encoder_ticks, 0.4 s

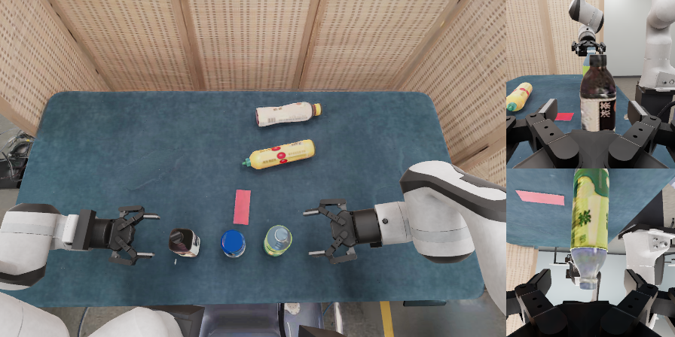R joints -7 -1 -1 -154 61 101 -22, 309 -91 190, -21 90 -38, -97 -24 -3, 85. L joints 46 27 7 -144 -45 82 133, 250 289 135, 13 -99 -1, -99 -13 -3, 85. Camera 170 36 888, 37 4 -93, 16 -99 2
1969,2034,2035,290,2743,3199,1802,85,2573,2360,2132,408,1533,2983,3561,85

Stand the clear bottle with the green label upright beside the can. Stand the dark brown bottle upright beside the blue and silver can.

1966,2036,2033,308,2707,3189,1831,85,2572,2336,2139,415,1567,2951,3527,85
